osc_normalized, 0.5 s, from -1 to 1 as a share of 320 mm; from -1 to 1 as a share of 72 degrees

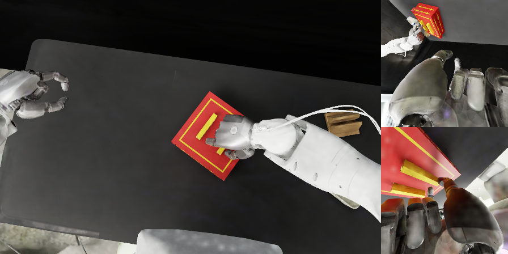R 389 -19 110, -11 9 -99, -47 -88 -3, 24, tips -48 -78 195, -44 -109 195, -26 -77 96, -8 -80 90, 10 -87 79. L 433 391 240, 18 -62 -77, 96 29 0, 16, tips -44 83 191, -43 106 191, -25 79 99, -6 81 93, 14 87 84. Camera 257 46 1030, 19 3 -98, 18 -98 0

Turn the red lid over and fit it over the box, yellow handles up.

[0.010, -0.015, 0.019, 0.002, 0.005, -0.015, 0.45, 0.000, 0.000, 0.000, 0.000, 0.000, 0.000, 0.000, 0.000, 0.000, 0.000, 0.000, 0.000, 0.000, 0.000, 0.000, 0.000, 0.000, 0.000, 0.000, 0.000, 0.000, 0.63, 0.000, 0.000, 0.000, 0.000, 0.000, 0.000, 0.000, 0.000, 0.000, 0.000, 0.000, 0.000, 0.000, 0.000, 0.000]
